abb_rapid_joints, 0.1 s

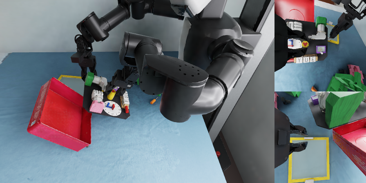R joints -100 -14 108 -62 -46 47 57, 581 -65 76, 3 18 -98, 99 -15 0, 27. L joints 73 129 82 -135 82 70 12, 432 103 147, 48 -25 -84, -88 -13 -46, 28. Camera 315 703 724, -1 -73 -68, -100 1 0
T_ROB_R: MoveAbsJ [-99.7,-13.8,108.3,-62.0,-46.0,47.0,56.5], vmax, fine, tool0;
T_ROB_R: g_MoveTo 27.4;
T_ROB_L: MoveAbsJ [72.7,128.8,82.4,-134.8,81.8,69.8,12.3], vmax, fine, tool0;
T_ROB_L: g_MoveTo 27.9;

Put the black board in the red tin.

T_ROB_R: g_MoveTo 28.1;
T_ROB_L: MoveAbsJ [72.1,127.5,82.1,-136.4,80.5,70.5,14.5], vmax, fine, tool0;
T_ROB_L: g_MoveTo 0.0;
